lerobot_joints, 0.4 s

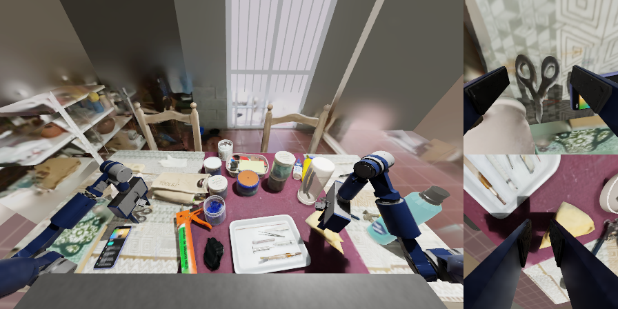R joints -66 58 82 -118 45 131 -32, 403 -364 132, 0 0 -100, 87 -50 0, 23. L joints -112 -68 115 -94 -29 105 73, 502 438 39, 0 0 -100, -99 15 0, 86. Torso joints 554. Base. Camera 115 1 719, 78 0 -63, 0 -100 1
{"right_j1.pos": -66.0, "right_j2.pos": 58.1, "right_j3.pos": 82.1, "right_j4.pos": -117.9, "right_j5.pos": 45.2, "right_j6.pos": 131.2, "right_j7.pos": -32.2, "right_grip.pos": 27, "left_j1.pos": -111.7, "left_j2.pos": -68.4, "left_j3.pos": 114.5, "left_j4.pos": -94.5, "left_j5.pos": -28.9, "left_j6.pos": 104.8, "left_j7.pos": 73.4, "left_grip.pos": 100, "t1.pos": 554.0, "forward.pos": 0.0, "left.pos": 0.0, "turn_left.pos": 0.0}

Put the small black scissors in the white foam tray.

{"right_j1.pos": -66.1, "right_j2.pos": 58.1, "right_j3.pos": 82.1, "right_j4.pos": -117.9, "right_j5.pos": 45.2, "right_j6.pos": 131.2, "right_j7.pos": -32.2, "right_grip.pos": 100, "left_j1.pos": -111.2, "left_j2.pos": -68.5, "left_j3.pos": 114.5, "left_j4.pos": -93.4, "left_j5.pos": -28.4, "left_j6.pos": 103.2, "left_j7.pos": 73.8, "left_grip.pos": 100, "t1.pos": 554.0, "forward.pos": 0.0, "left.pos": 0.0, "turn_left.pos": 0.0}
